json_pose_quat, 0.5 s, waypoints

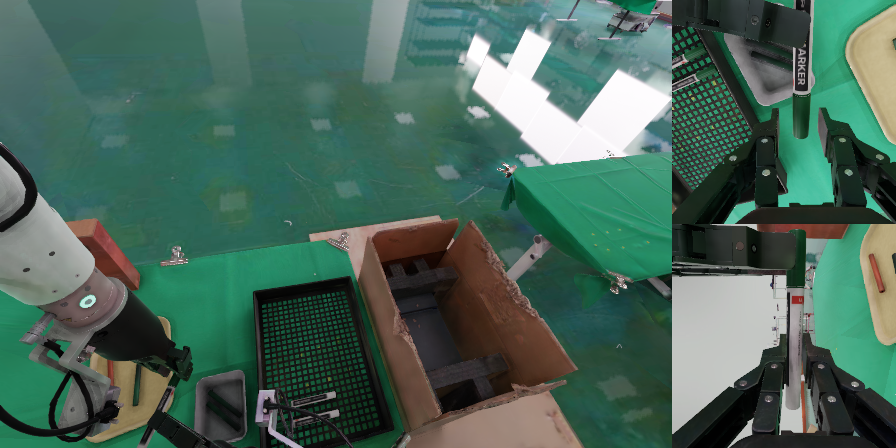R 337 160 199, 58 81 -8, -5 -7 -100, 13. L 405 142 210, -5 -7 -100, 35 93 -9, 32. Camera 221 -57 778, 63 -18 -75, -19 -98 7
{"right": {"position": [0.337, 0.160, 0.199], "rotation": [0.644, -0.701, 0.225, -0.210], "gripper": 0.013}, "left": {"position": [0.405, 0.142, 0.210], "rotation": [0.017, -0.179, -0.983, 0.040], "gripper": 0.032}}

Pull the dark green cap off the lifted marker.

{"right": {"position": [0.337, 0.159, 0.198], "rotation": [0.643, -0.701, 0.224, -0.210], "gripper": 0.000}, "left": {"position": [0.405, 0.143, 0.204], "rotation": [0.017, -0.180, -0.983, 0.040], "gripper": 0.000}}
